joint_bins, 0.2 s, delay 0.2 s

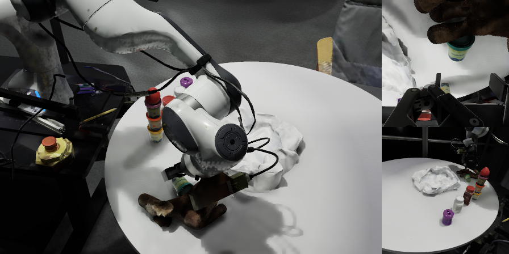R joints -40 46 14 -85 1 97 -161, 506 -229 101, -40 43 -81, -73 -68 1, 73. Camera 701 -905 906, -18 71 -68, 97 25 0

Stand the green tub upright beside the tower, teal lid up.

118 134 141 127 117 132 133 211
